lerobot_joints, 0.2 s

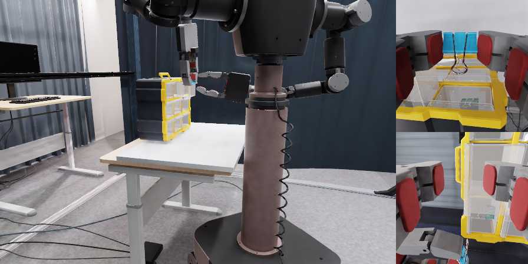R joints -102 94 -141 85 -6 18 -96, 489 52 294, 63 76 14, 7 12 -99, 53. L joints -28 83 1 -89 -111 85 56, 374 155 295, 14 -13 -98, -64 75 -19, 40. Camera -808 679 355, 88 -42 -23, -43 -90 0
{"right_j1.pos": -102.4, "right_j2.pos": 94.0, "right_j3.pos": -141.1, "right_j4.pos": 84.7, "right_j5.pos": -6.2, "right_j6.pos": 18.1, "right_j7.pos": -96.5, "right_grip.pos": 50, "left_j1.pos": -27.7, "left_j2.pos": 82.6, "left_j3.pos": 0.9, "left_j4.pos": -88.6, "left_j5.pos": -111.0, "left_j6.pos": 85.0, "left_j7.pos": 55.8, "left_grip.pos": 37}

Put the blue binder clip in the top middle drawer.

{"right_j1.pos": -102.4, "right_j2.pos": 94.0, "right_j3.pos": -141.1, "right_j4.pos": 84.7, "right_j5.pos": -6.2, "right_j6.pos": 18.1, "right_j7.pos": -96.5, "right_grip.pos": 50, "left_j1.pos": -28.8, "left_j2.pos": 82.4, "left_j3.pos": 0.1, "left_j4.pos": -86.2, "left_j5.pos": -112.2, "left_j6.pos": 86.5, "left_j7.pos": 57.1, "left_grip.pos": 37}
